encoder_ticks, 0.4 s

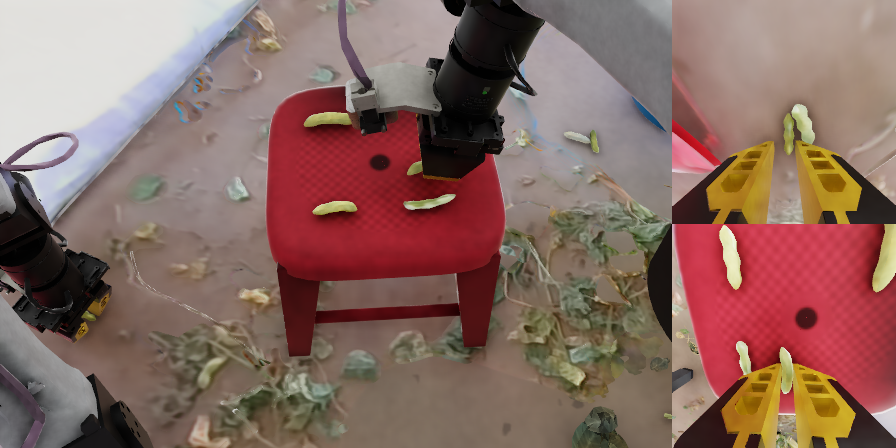R joints 34 125 118 -81 -13 -71, 340 33 241, -8 22 -97, 96 27 -2, 11. L joints 47 114 42 -17 -3 -32, 179 437 15, -1 6 -100, 98 -19 -2, 21. Camera -24 7 687, 51 19 -84, 25 -97 -6
2432,3466,3395,1131,1899,1237,11,2578,3340,2528,1858,2017,1682,21

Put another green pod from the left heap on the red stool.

2432,3466,3395,1131,1899,1237,10,2578,3340,2528,1860,2015,1682,19
